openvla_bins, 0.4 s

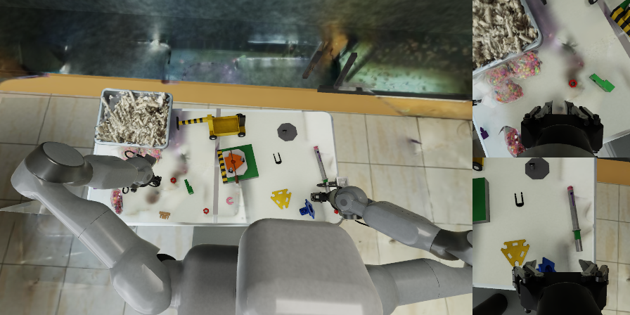R 366 159 1241, -3 7 100, 100 -8 4, 89. L -353 92 1274, -5 12 99, 89 45 -1, 27. Camera 1388, 1 -31 -95

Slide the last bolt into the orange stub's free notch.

128 128 128 128 128 128 255 121 126 132 127 125 136 79
